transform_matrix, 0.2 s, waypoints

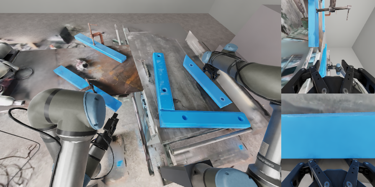R 677 -775 3, -1 0 -100, 98 22 -1, 88. L 386 43 101, 84 -54 -1, 1 -1 100, 80. Camera 149 7 705, 52 -18 -84, -19 -98 9
right matrix: -0.222 0.975 -0.009 0.677 0.975 0.222 0.002 -0.775 0.004 -0.009 -1.000 0.003; gripper: 0.088
left matrix: 0.536 0.007 0.844 0.386 0.844 -0.010 -0.535 0.043 0.005 1.000 -0.011 0.101; gripper: 0.080

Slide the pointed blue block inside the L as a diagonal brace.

right matrix: -0.271 0.962 -0.001 0.676 0.962 0.271 0.005 -0.749 0.005 0.001 -1.000 0.007
left matrix: 0.534 0.006 0.845 0.386 0.845 -0.010 -0.534 0.043 0.005 1.000 -0.011 0.101
